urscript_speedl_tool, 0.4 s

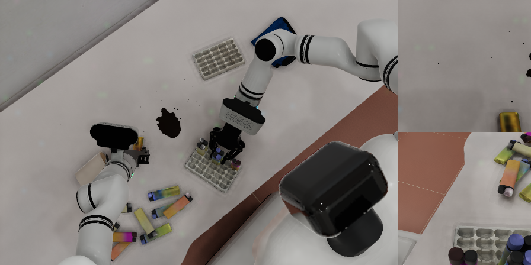R 51 1182 252, -33 76 -55, -86 0 51, 26. L -161 1179 266, 6 88 47, 99 1 -14, 35. Camera 1203, 0 97 26, 100 0 0

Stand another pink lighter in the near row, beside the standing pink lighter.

speedl(in_tool([0.000, 0.000, 0.000, 0.00, 0.00, 0.00]), a=5) # right
rq_move(146) # right
speedl(in_tool([-0.005, -0.001, 0.017, -0.02, 0.00, 0.00]), a=5) # left
rq_move(255) # left
